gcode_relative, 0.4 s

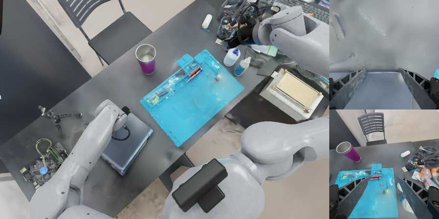R 358 -461 271, 58 4 -81, -2 -100 -7, 63. L 417 84 17, 14 3 -99, 24 -97 0, 78. Camera 138 30 953, 21 -16 -97, -61 -79 0

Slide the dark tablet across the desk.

T1 G91 G1 X0.0 Y0.0 Z0.0 A0.0 B0.0 C0.0 S63.9
T2 G91 G1 X-55.4 Y-13.9 Z-0.1 A-0.6 B1.6 C-13.7 S77.8
